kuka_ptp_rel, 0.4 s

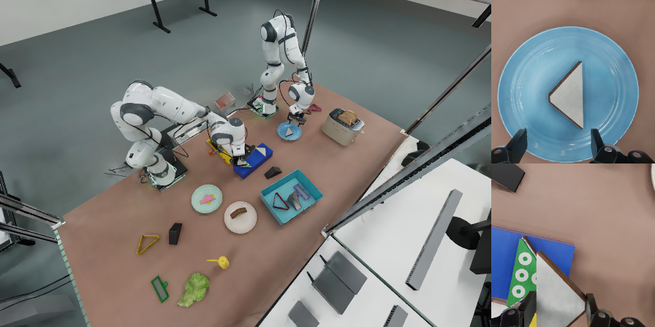R joints 34 4 17 -133 -6 138 44, 328 -126 158, 2 -2 -100, 20 -98 2, 52. L joints 14 -12 -25 -162 -8 144 60, 322 472 92, -13 3 -99, -89 -44 10, 65. Camera 871 -572 1204, -40 38 -83, 68 73 0

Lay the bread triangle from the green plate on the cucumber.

R: PTP_REL {A1 1.00, A2 2.13, A3 -0.24, A4 1.75, A5 -1.10, A6 0.13, A7 6.01}
R: GRIP(51.3)
L: GRIP(64.6)
